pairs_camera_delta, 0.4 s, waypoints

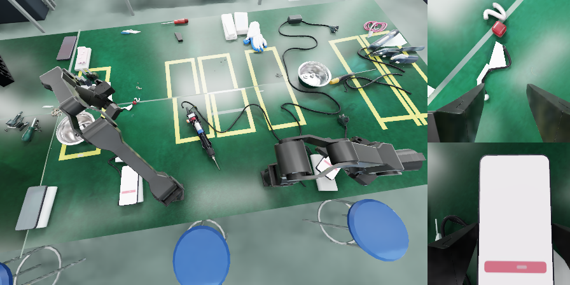R 478 66 584, 30 2 95, 72 65 -25, 68. L -461 -167 709, 24 7 97, 75 62 -23, 40. Camera 659, -1 -34 -94

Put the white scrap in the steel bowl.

R: position x=+7 y=-54 z=+12 rotation rx=+0.0 ry=-2.2 rz=-7.4 grip=-40 | L: position x=+13 y=-15 z=+31 rotation rx=+0.1 ry=+0.9 rz=+2.7 grip=-1
